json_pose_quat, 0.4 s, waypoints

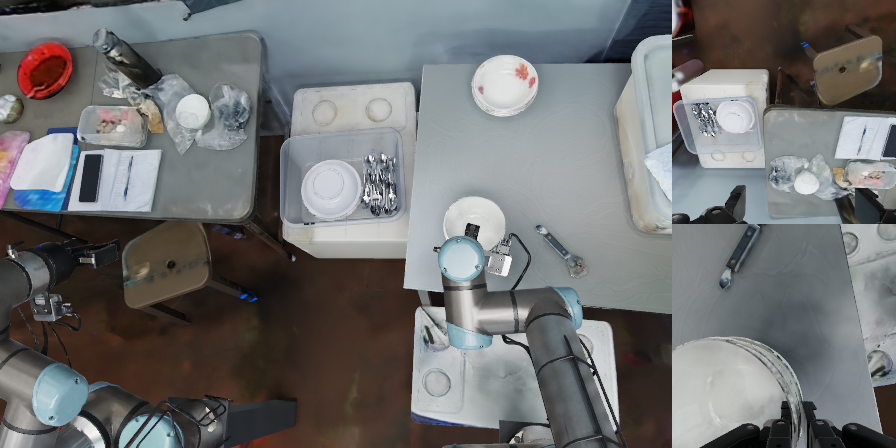R 436 -249 105, 24 -7 -97, -93 25 -25, 12. L 377 455 416, 49 0 -87, 0 100 0, 88. Camera 169 -202 1313, 26 20 -94, 5 -98 -19
{"right": {"position": [0.436, -0.249, 0.105], "rotation": [0.076, -0.602, 0.788, -0.101], "gripper": 0.012}, "left": {"position": [0.377, 0.455, 0.416], "rotation": [0.251, 0.002, 0.968, 0.002], "gripper": 0.088}}

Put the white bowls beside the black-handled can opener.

{"right": {"position": [0.437, -0.249, 0.111], "rotation": [0.080, -0.602, 0.788, -0.103], "gripper": 0.000}}
